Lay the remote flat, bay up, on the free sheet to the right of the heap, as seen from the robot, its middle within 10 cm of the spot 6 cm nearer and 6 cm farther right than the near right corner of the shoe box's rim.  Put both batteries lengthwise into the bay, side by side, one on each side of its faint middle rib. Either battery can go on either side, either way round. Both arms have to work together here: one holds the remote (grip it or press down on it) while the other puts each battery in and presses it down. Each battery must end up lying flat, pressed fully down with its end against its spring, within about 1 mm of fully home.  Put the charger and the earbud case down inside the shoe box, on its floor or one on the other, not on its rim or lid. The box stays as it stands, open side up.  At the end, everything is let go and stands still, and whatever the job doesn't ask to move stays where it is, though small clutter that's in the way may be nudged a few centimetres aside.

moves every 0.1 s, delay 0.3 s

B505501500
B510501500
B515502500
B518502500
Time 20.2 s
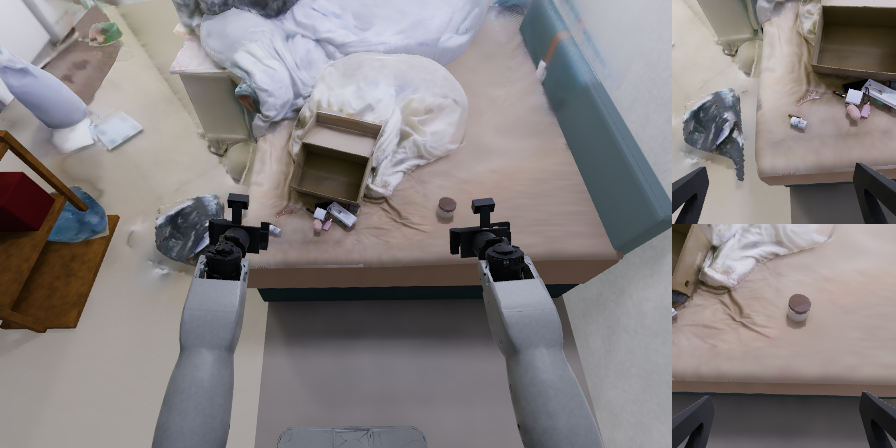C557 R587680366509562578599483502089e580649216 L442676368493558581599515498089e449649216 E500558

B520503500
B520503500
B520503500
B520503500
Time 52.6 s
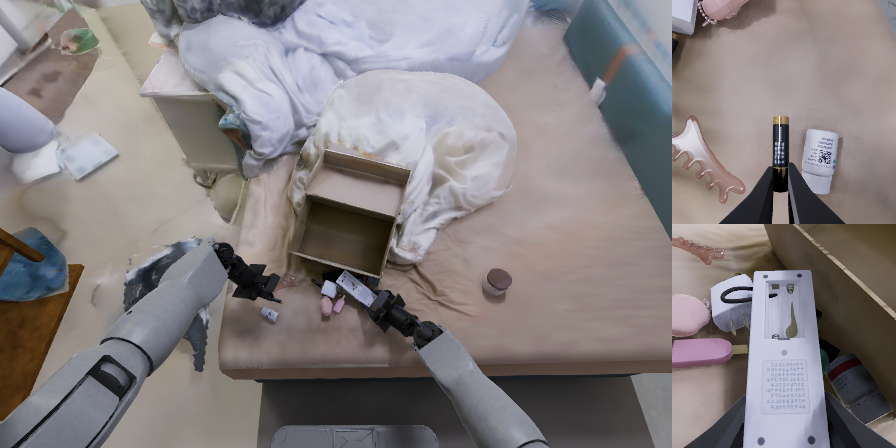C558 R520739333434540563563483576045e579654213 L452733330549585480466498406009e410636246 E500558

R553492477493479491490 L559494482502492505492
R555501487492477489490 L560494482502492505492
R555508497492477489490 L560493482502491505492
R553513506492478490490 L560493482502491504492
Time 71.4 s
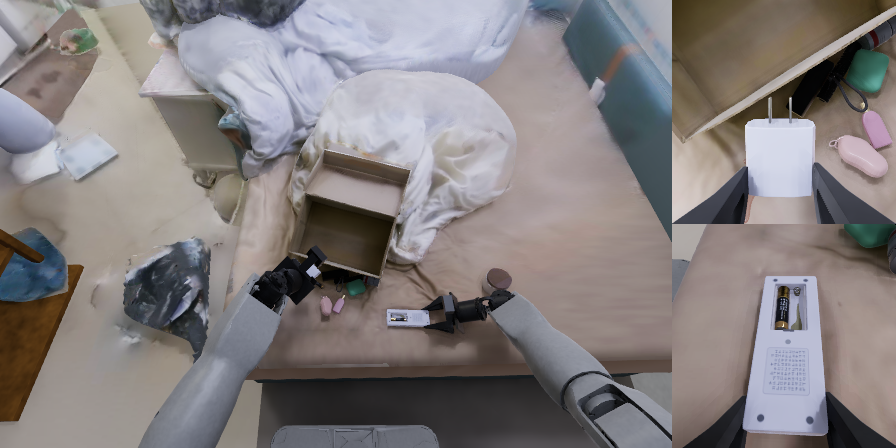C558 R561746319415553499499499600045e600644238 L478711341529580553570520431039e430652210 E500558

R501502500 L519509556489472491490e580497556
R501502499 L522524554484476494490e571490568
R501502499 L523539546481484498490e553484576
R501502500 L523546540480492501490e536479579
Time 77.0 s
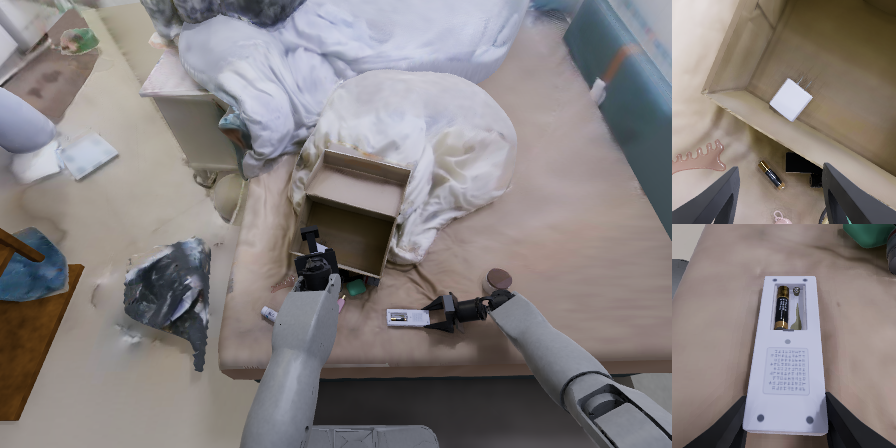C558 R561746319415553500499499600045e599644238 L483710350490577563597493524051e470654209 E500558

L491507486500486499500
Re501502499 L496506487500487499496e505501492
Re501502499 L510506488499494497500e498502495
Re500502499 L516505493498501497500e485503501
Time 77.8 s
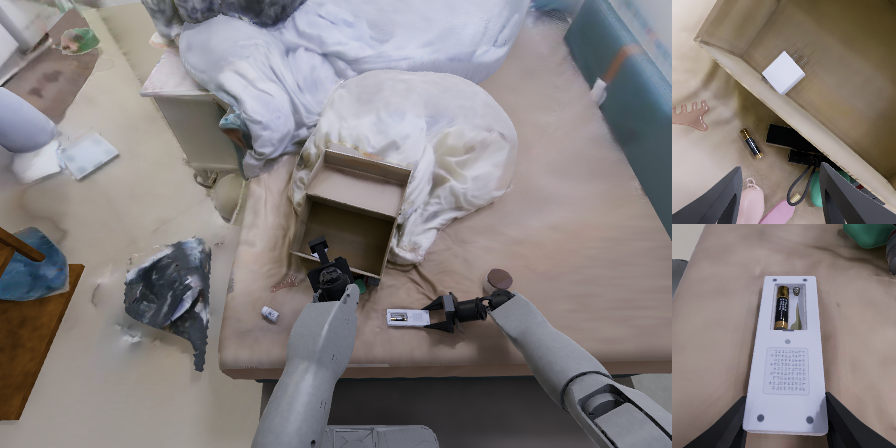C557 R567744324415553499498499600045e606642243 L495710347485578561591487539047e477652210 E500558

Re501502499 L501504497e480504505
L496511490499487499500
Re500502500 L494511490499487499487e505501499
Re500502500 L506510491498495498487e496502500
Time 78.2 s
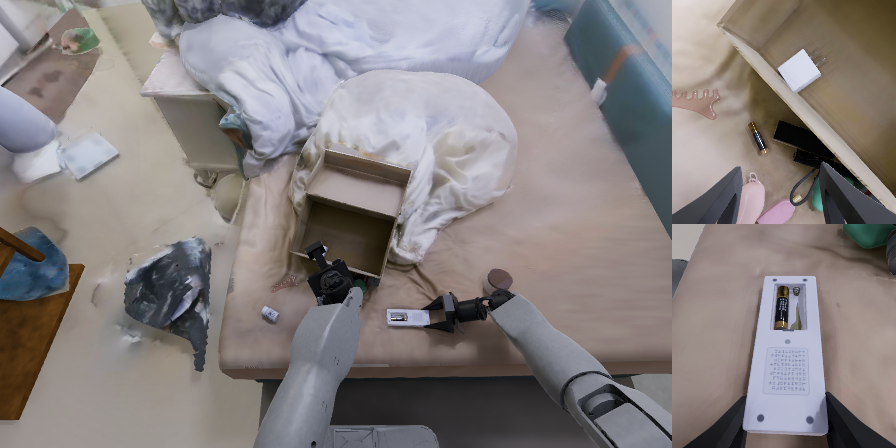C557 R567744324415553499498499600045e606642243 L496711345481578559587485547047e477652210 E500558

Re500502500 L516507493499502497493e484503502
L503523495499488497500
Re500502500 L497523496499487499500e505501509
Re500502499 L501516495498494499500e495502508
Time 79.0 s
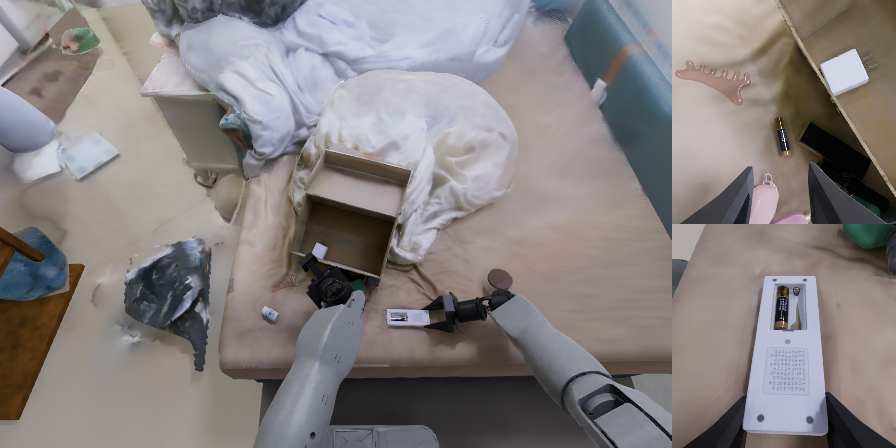C557 R567744324415553499498499600045e606642243 L492720343469578554573483567033e477652213 E500558

L505503497
L503503497
L503504496
L501503498
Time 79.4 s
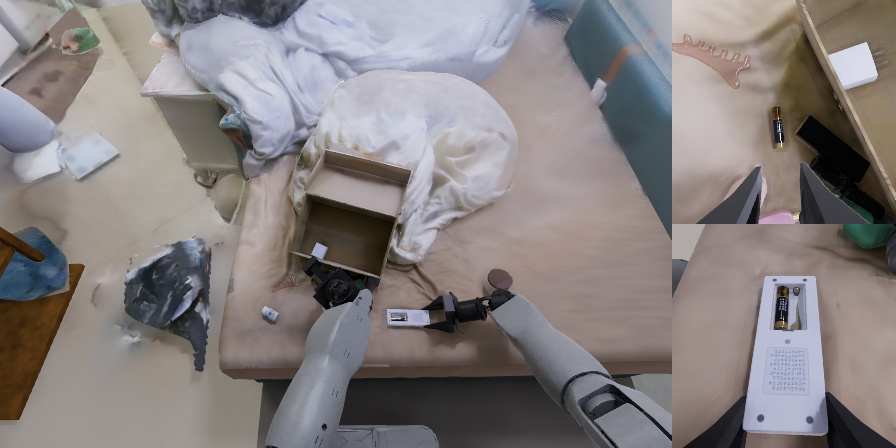C557 R567744324415553499498499600045e606642243 L494724342466579551566482573023e481652215 E500558

L501502499
L502502499
hold
hold
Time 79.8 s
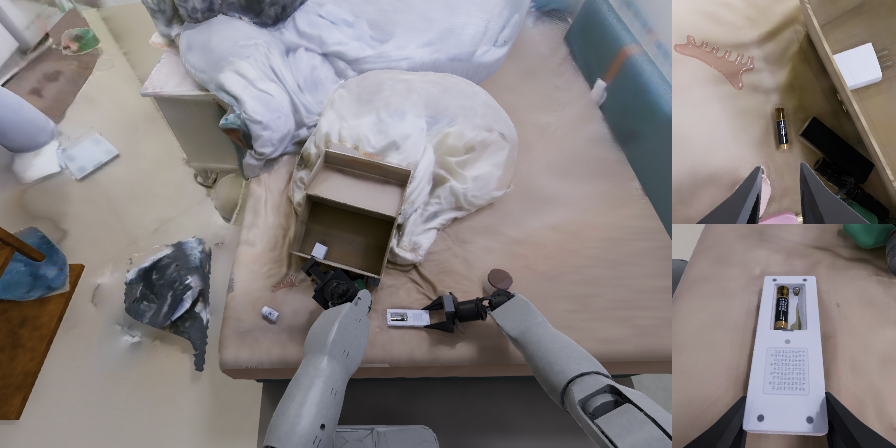C557 R567744324415553499498499600045e606642243 L494724342466579550566482573023e480652215 E500558

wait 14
L498512503500503498500
L497520504501506497500
L495520504501506498500
L493519502500505500500
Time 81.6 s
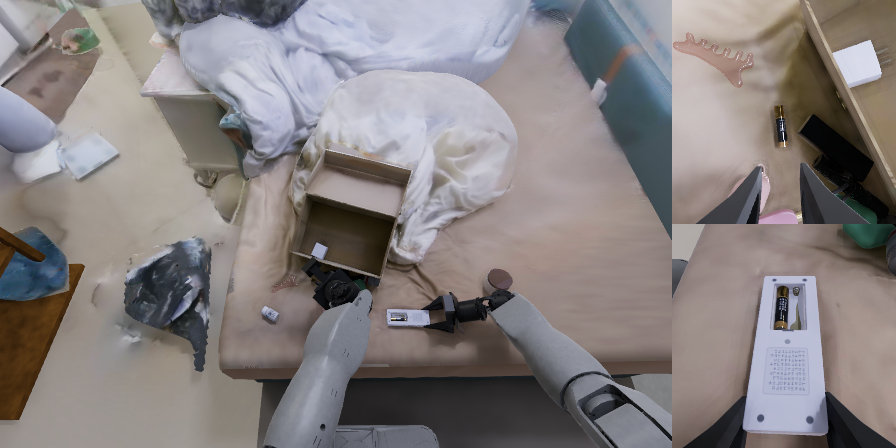C557 R567744324415553499498499600045e606643243 L494724342467580551566482572023e480652215 E500558

L497517502500504499500
L498513504501504499500
L499511503500503499500
L498510502500503499500
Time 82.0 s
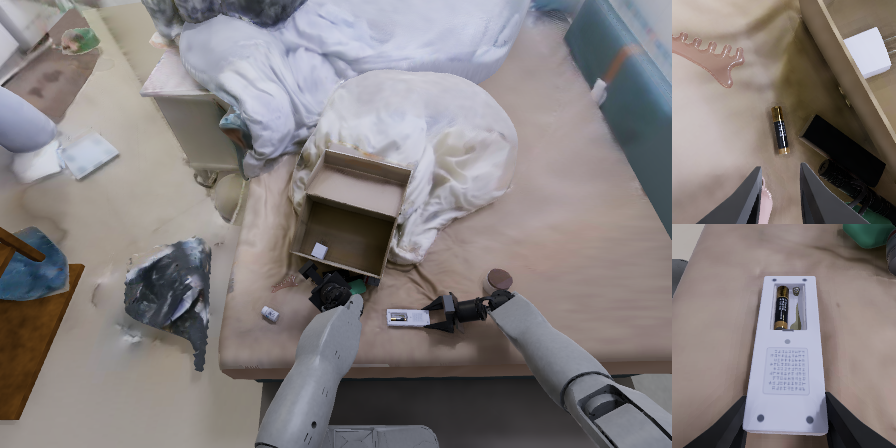C557 R567744324415553499498499600045e606643243 L493731343472580554571479568023e477652216 E500558

L499509502
L498508503
L498508504
L499507505
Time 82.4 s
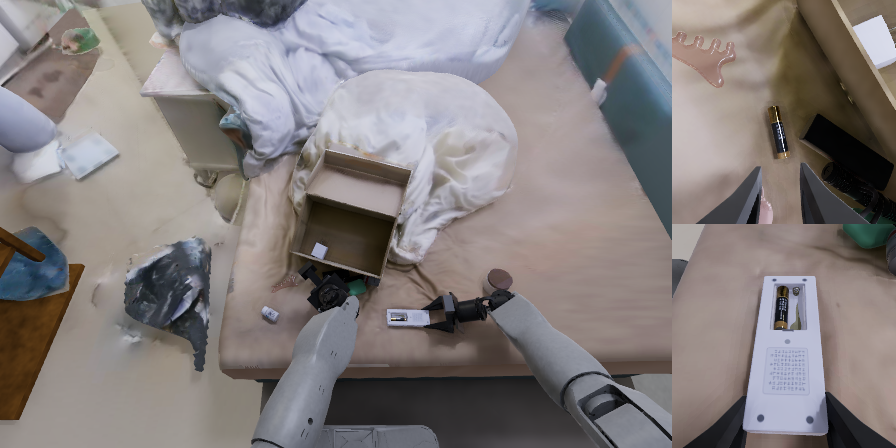C557 R567744324415553499498499600045e606643243 L493734344476580556573477565023e475652218 E500558

L501504503
L501502502
hold
L501502500
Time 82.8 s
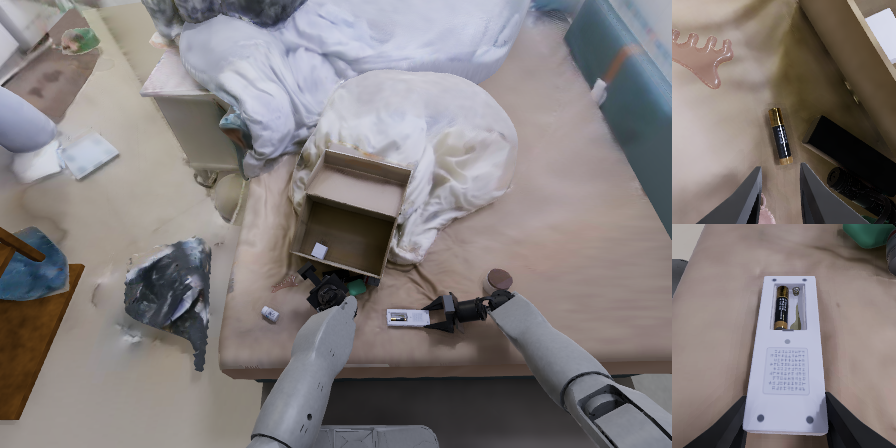C557 R567744324415553499498499600045e606643243 L492737345476580555574478564023e475652219 E500558

L501502500
hold
L501502500
L501502500
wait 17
L499504502
L498506503
L497508504
L498506503
L498506504
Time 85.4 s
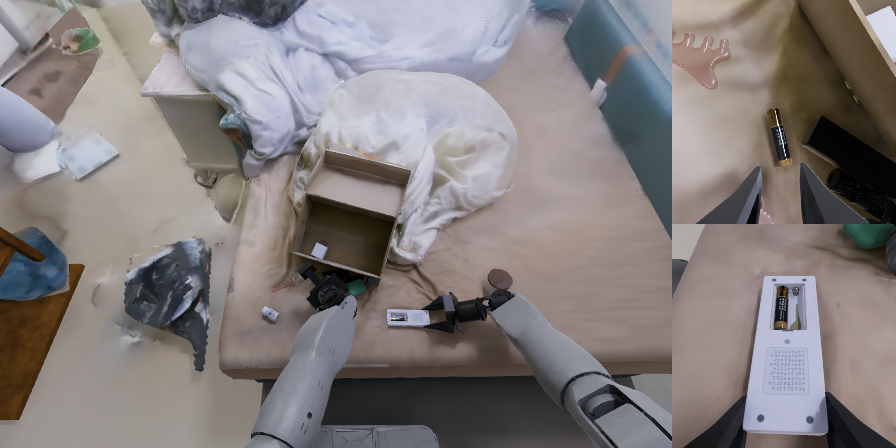C557 R567744324415553499498499600045e606643243 L492737346477580556574477564023e475652220 E500558

L498507505501501500500
L497508505
L497505503
L498504503
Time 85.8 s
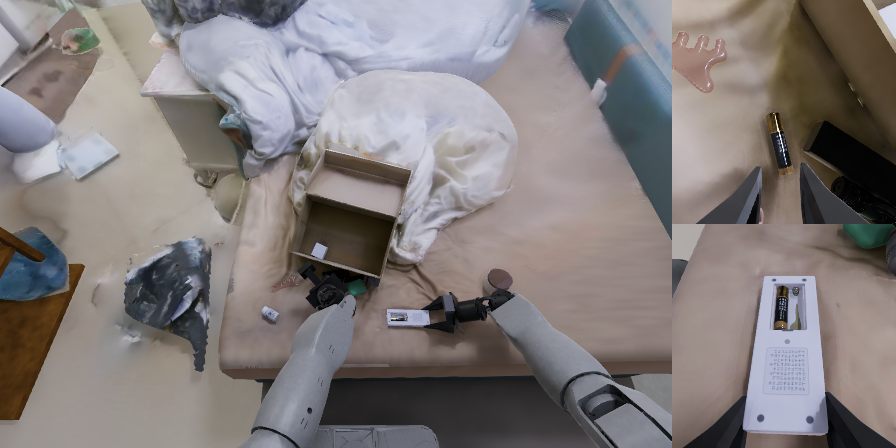C557 R567744324415553499498499600045e606643243 L492740347477580556574477563023e475652222 E500558

L498505504
L498505504e494501508
L498505503e494501508
L495506503
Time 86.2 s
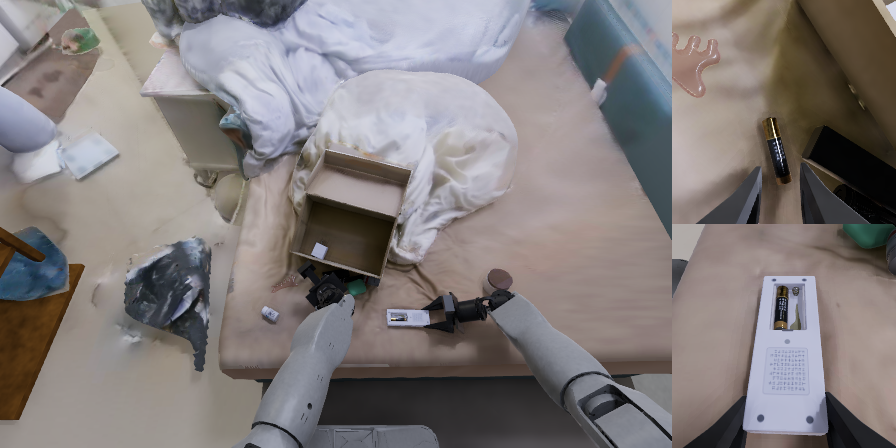C557 R567744324415553499498499600045e606643243 L491741348477579556575477562023e475652224 E500558

L497508501
L499508500
L500508500
L500509498
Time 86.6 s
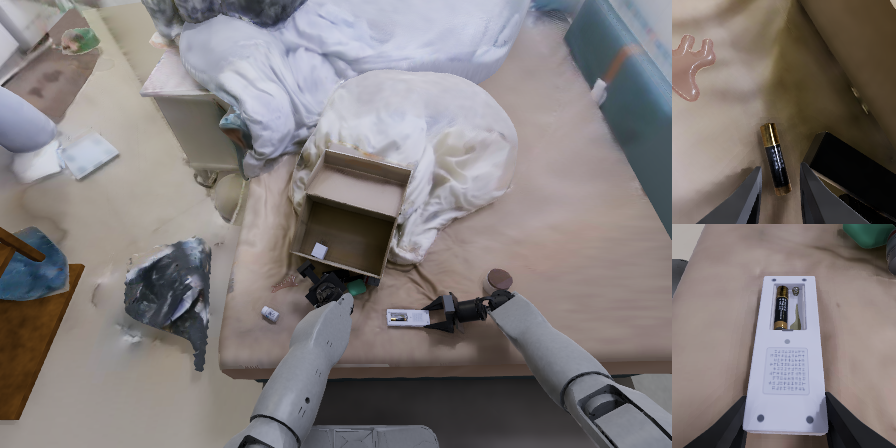C557 R567744324415553499498499600045e606643243 L491743350478579556574477563023e473652226 E500558

L500500500
L500500500
hold
L500502499
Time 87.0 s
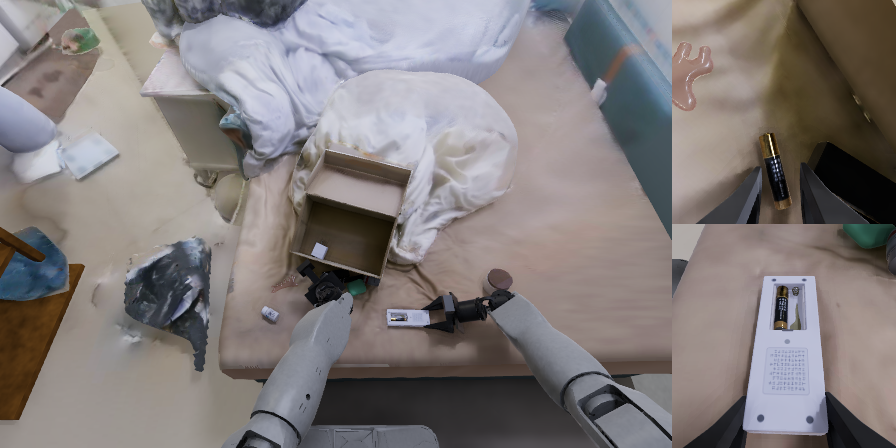C557 R567744324415553499498499600045e606643243 L490743351477578557574476562023e474651227 E500558

L500503498
L499505496
L499507495
L499506495501500500476
L500505497501500500476
L499505497500500500489
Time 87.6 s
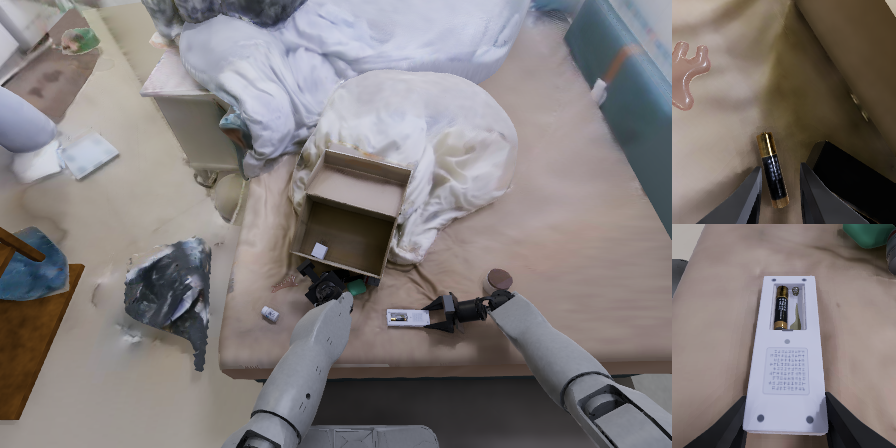C557 R567744324415553499498499600045e606643243 L491743351477579557575476562023e474651227 E500558

L498504497499500500491
L499504497499500500491
L499504498500499500491
L498497496
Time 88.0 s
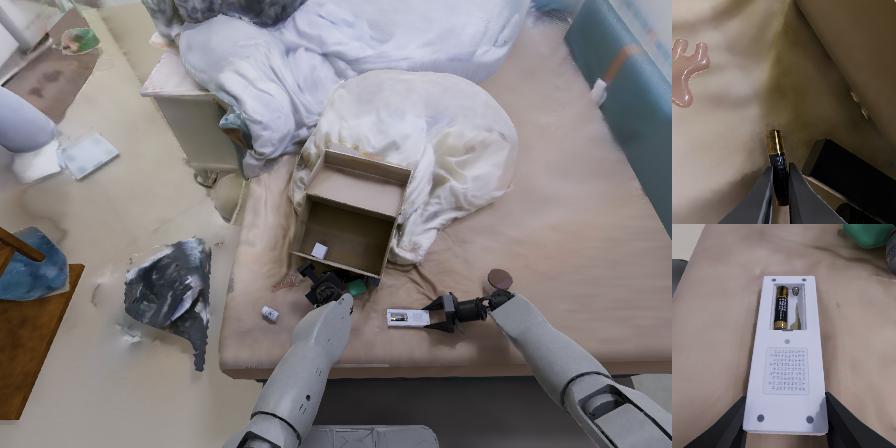C557 R567744324415553499498499600045e606643243 L491744351478578558575476562010e473652226 E500558

L497491494
L495480489500502501491
L494471489500505501491
L497472485501516502491
L501480480502527503491
L501488477502531505491
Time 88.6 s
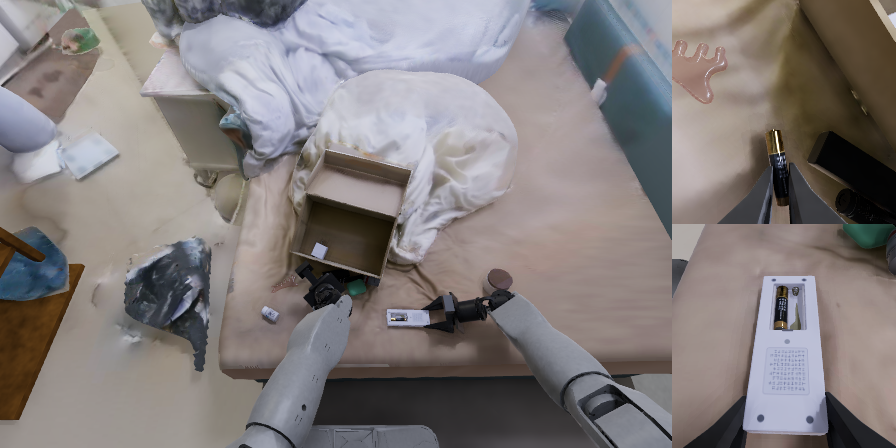C557 R567744324415553499498499600045e606643243 L490738348478579557575476562010e470652222 E500558

L497492477502531506491
L498491480503530505491e448495486
L501489482503530505491e449492492
L504489484503530505491
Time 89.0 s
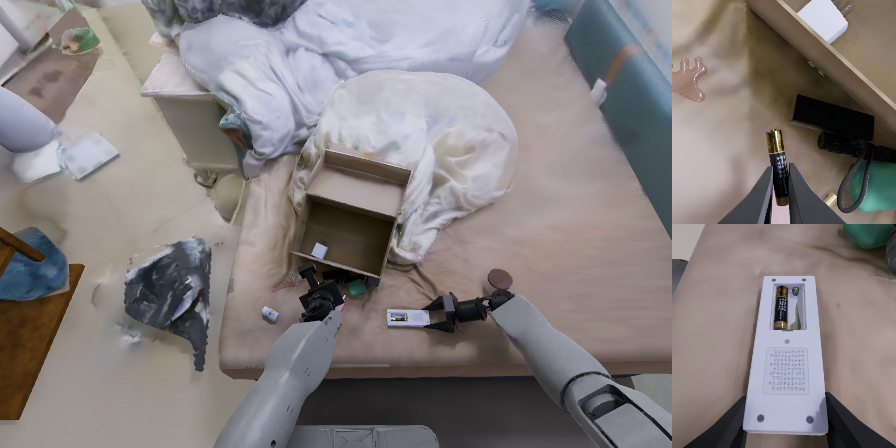C557 R567744324415553499498499600045e606643243 L493731340497577563592477531010e454652211 E500558

L506490485502531505491
L505489490503531505491
L505488495504530505491
L509488499504530505491
